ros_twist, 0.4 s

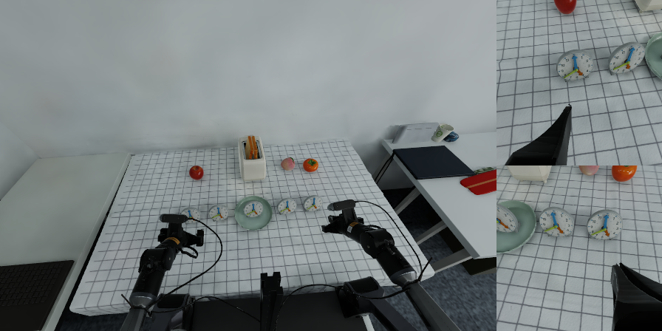R 225 -266 176, 67 11 -73, 15 -99 0, 0. L 219 273 171, 66 -8 -75, -12 -99 0, 98. Camera -112 53 874, 67 -2 -74, -6 -100 -2

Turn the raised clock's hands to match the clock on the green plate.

right_twist: {linear: {x: 0.000, y: 0.000, z: 0.000}, angular: {x: 0.00, y: 0.00, z: 0.00}}
right_gripper: {position: 0.000}
left_twist: {linear: {x: 0.001, y: -0.001, z: 0.003}, angular: {x: 0.00, y: -0.01, z: -0.01}}
left_gripper: {position: 0.100}
